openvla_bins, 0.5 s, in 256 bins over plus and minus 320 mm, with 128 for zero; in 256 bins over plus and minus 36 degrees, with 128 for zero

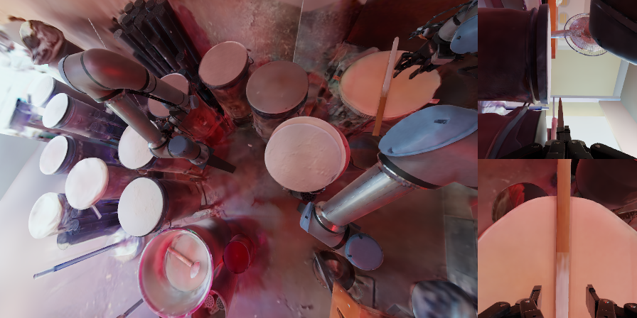R 737 -376 598, 24 19 95, -92 -28 29, 53. L -568 -115 946, -60 80 -2, -23 -19 -95, 1. Camera 1595, -24 -20 -95

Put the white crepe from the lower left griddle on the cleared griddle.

128 128 128 128 128 128 152 128 127 128 128 128 130 1
